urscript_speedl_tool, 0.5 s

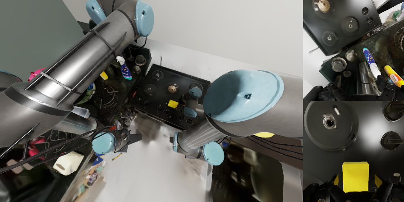R 226 819 278, -15 99 6, -41 -1 -91, 87. L -162 386 562, -20 94 28, -81 0 -59, 87. Camera 855, -4 93 37, 100 4 0

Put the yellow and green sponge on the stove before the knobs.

speedl(in_tool([-0.024, -0.040, -0.134, 0.00, 0.00, 0.00]), a=5) # right
rq_move(0) # right
speedl(in_tool([0.000, 0.000, 0.000, 0.00, 0.00, 0.00]), a=5) # left
rq_move(1) # left
